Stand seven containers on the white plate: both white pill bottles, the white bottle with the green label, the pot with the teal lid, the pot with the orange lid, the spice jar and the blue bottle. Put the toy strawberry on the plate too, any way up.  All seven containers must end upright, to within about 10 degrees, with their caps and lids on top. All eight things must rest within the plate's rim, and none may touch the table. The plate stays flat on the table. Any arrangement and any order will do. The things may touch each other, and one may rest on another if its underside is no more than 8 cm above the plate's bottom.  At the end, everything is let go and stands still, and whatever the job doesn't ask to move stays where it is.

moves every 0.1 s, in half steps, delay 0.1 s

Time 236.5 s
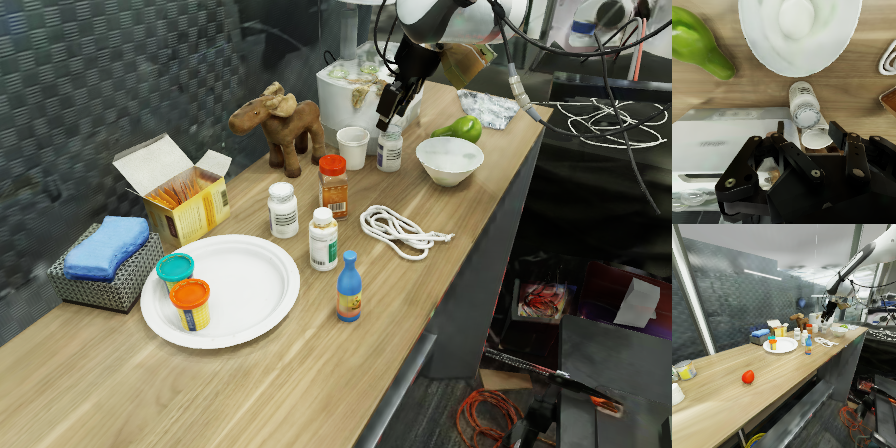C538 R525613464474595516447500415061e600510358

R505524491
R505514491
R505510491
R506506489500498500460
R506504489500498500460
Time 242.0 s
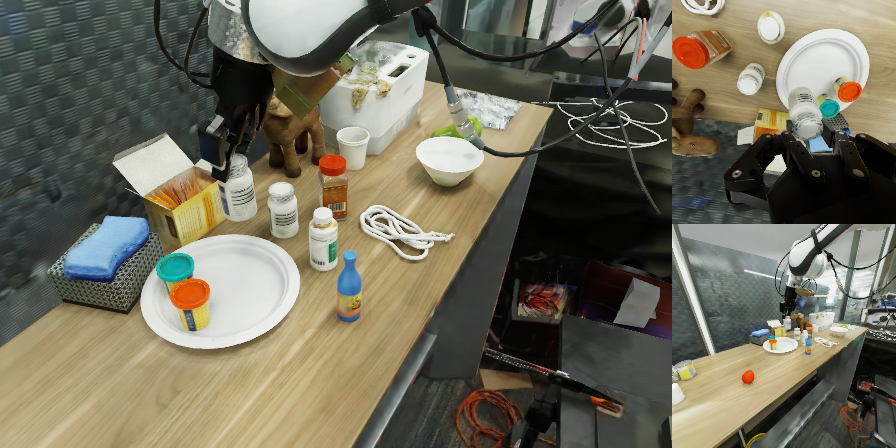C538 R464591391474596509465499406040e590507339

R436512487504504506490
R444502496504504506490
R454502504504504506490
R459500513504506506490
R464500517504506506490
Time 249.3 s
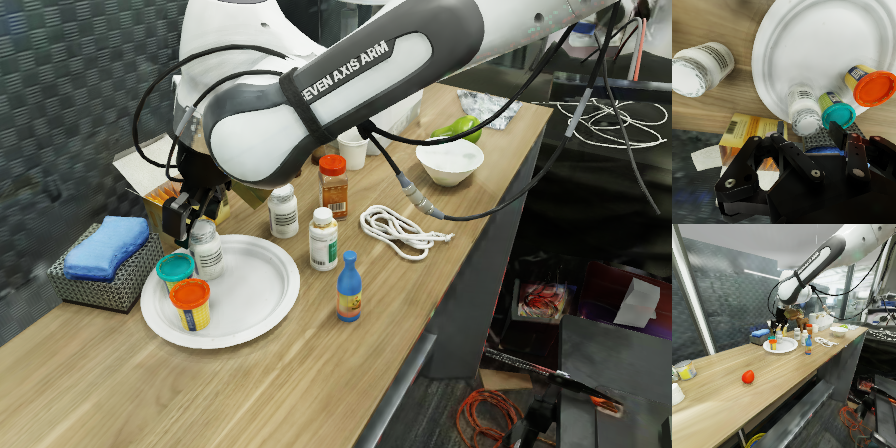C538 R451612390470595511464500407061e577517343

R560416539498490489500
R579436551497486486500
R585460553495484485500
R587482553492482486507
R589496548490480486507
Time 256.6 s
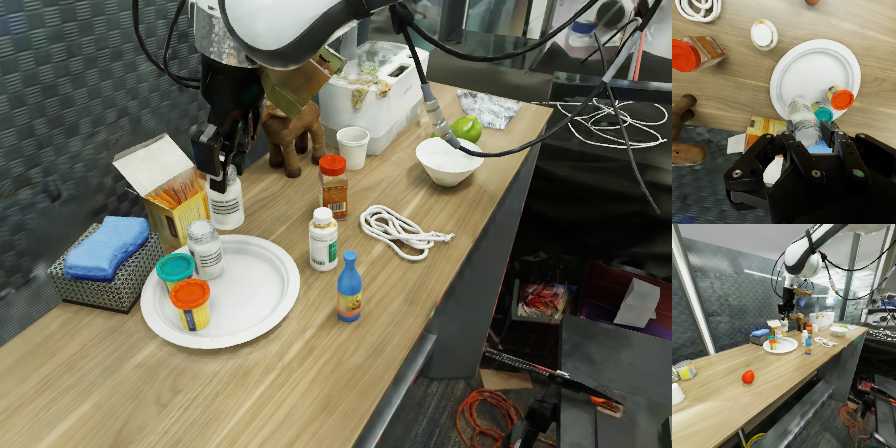C538 R465592389480598504467497406039e587509340

R521490489503508491490
R521494489505508491490
R521496491505508493490
R522492493505506493490
R520486497504506495490
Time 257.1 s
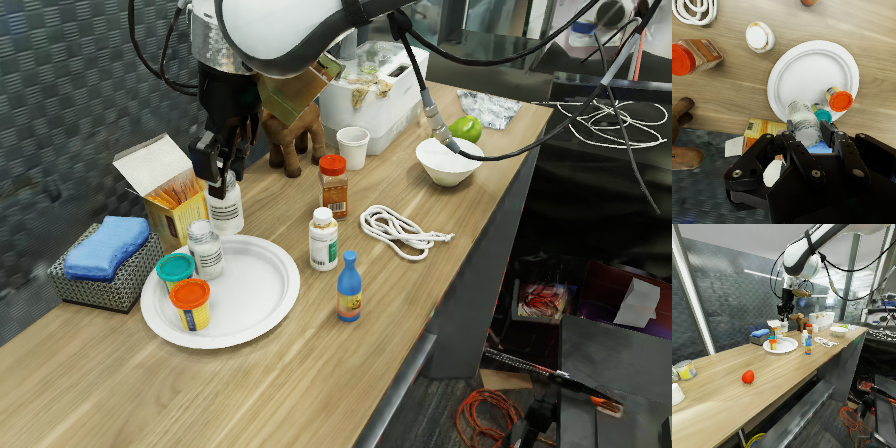C538 R465594387482598504466497406039e587509340

R520482499504506495490
R520482499504506495490
R520482499504506495490
R518482498504504495490
R518484496
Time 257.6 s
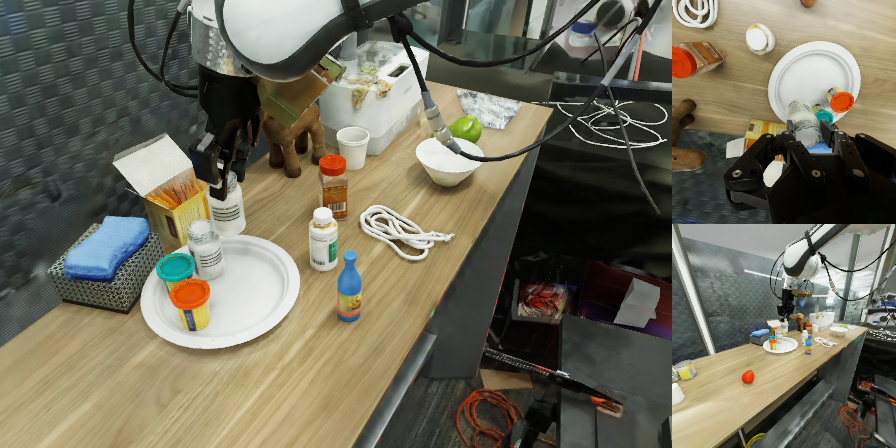C538 R466593387482598506465499406039e587508340

R514486497
R511492500
R508500501
R504504501
R500506500
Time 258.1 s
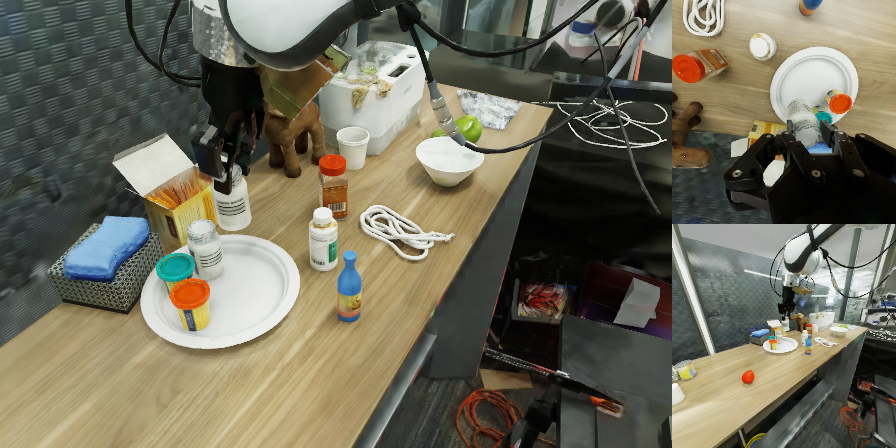C538 R468591387484599506464500407039e589508339

R498504499
hold
R496500500
R496500500
R497500503
R497500503
R497500503
R496500500
R496500500
R496500500
R504520495
R510542489
R508562490
R507572492
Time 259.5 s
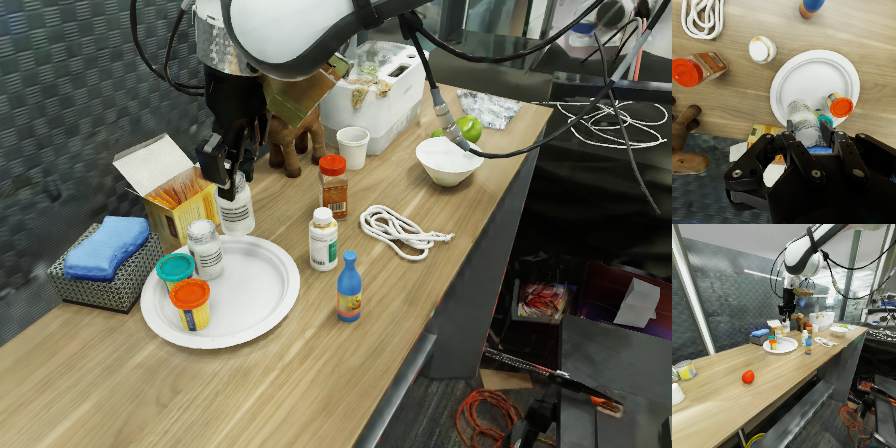C538 R469595386485599506464500407039e588508339

R502574501
R497570508
R495552509
R491544512
R491536514
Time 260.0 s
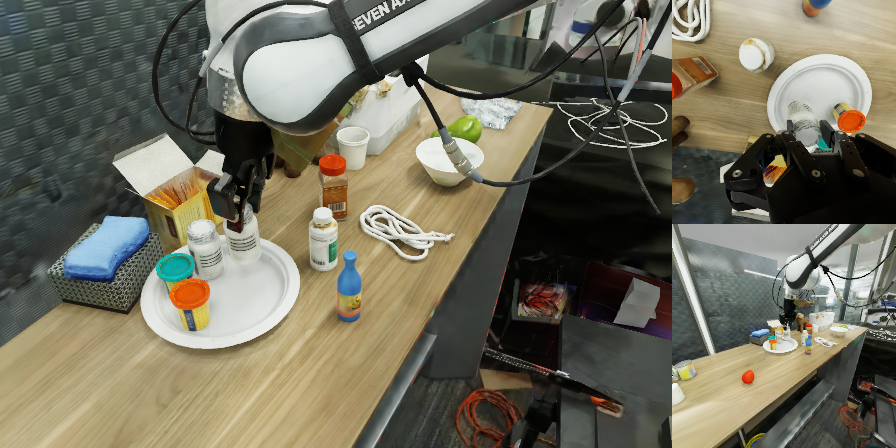C538 R469607386485599506464500407039e586509340

R491534514
R491532514
R493530512
R494522511
R495520509
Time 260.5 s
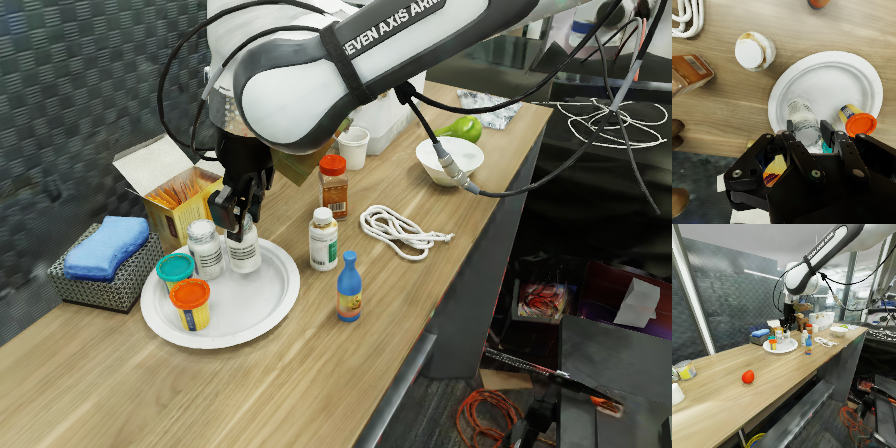C538 R469612387485599506464500407039e584511341

R495520509
R495522507
R495522507
R495518507
R497512508
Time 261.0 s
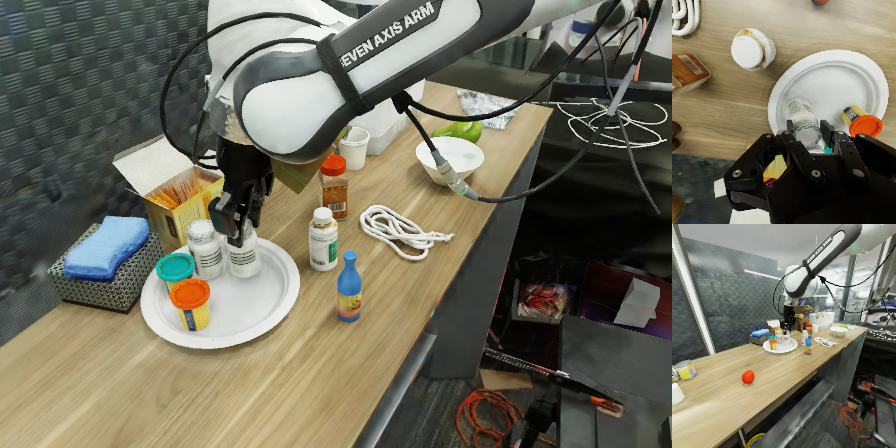C538 R468614388485599506463500407039e583511341

R497508508
R498506506
R498506506
R498506506
R499506504
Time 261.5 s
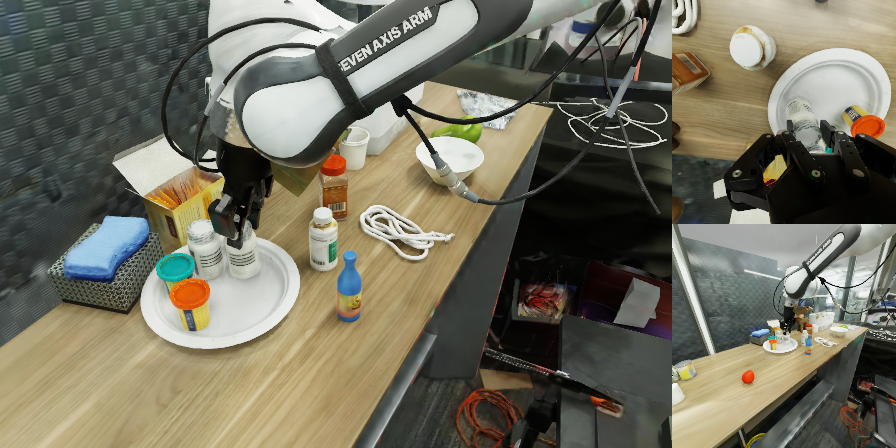C538 R468615388484599506464500407039e583512342

R499504504
R500500500
hold
hold
hold
R499500497500500500523
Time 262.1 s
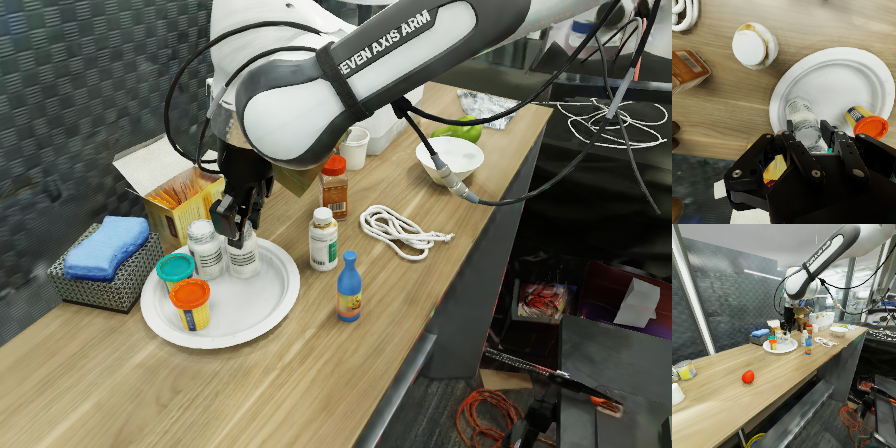C538 R468615389484598507464500407039e583512342

R499500497500500500523
R501500498500500500523
R500500500500502500517
R502500501500502500509
hold
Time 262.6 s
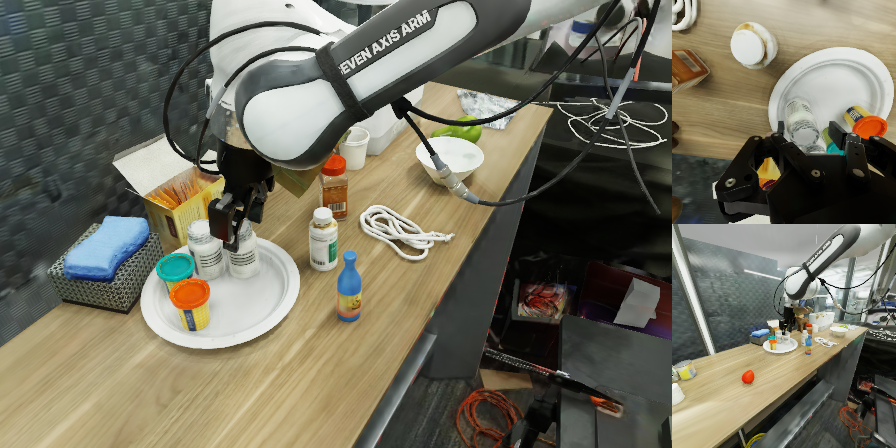C538 R468615388484598506464500407062e583512342

hold
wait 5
R501478498
R503456499
R524428505
R548406509
